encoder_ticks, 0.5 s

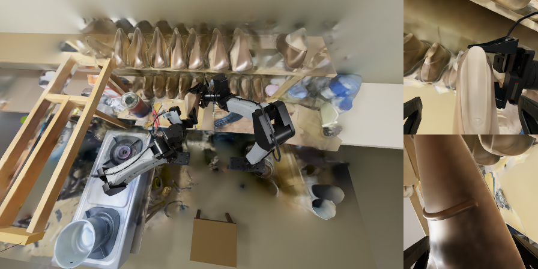R joints 32 103 61 16 -45 80, 338 125 172, 17 94 -31, -21 -27 -94, 80. L joints -50 20 14 -7 -45 -31, 225 146 199, 99 -7 -15, -1 -93 37, 97. Camera -63 12 718, 30 7 -95, 10 -99 -4
2413,3216,2745,2226,1541,2962,80,1474,2271,2213,1965,1531,1697,97

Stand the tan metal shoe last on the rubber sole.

2413,3216,2745,2226,1541,2962,40,1570,2392,2207,2081,1654,1712,98
